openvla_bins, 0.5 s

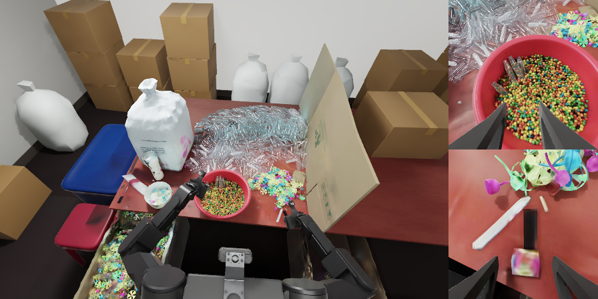R 377 403 1223, -16 23 96, 95 -23 21, 58. L -97 192 1133, 48 -5 88, 79 45 -41, 35. Camera 1206, 0 -68 -74

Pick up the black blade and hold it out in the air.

128 135 137 128 128 128 149 128 128 128 128 128 128 92
